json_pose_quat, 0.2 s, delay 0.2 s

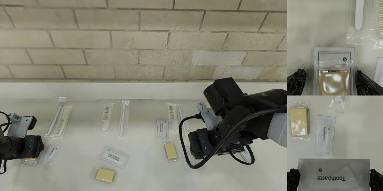R 236 -170 111, 23 3 -97, 14 -99 0, 82. L 299 394 14, 47 2 -88, 5 -100 1, 59. Camera 3 33 548, 73 -4 -69, -3 -100 3
{"right": {"position": [0.236, -0.170, 0.111], "rotation": [0.007, -0.991, -0.072, -0.116], "gripper": 0.082}, "left": {"position": [0.299, 0.394, 0.014], "rotation": [0.003, -0.970, -0.025, -0.243], "gripper": 0.059}}

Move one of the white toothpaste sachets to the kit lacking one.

{"right": {"position": [0.265, -0.112, 0.105], "rotation": [0.003, -0.988, -0.024, -0.155], "gripper": 0.075}, "left": {"position": [0.301, 0.397, 0.014], "rotation": [0.009, -0.970, -0.032, -0.242], "gripper": 0.060}}
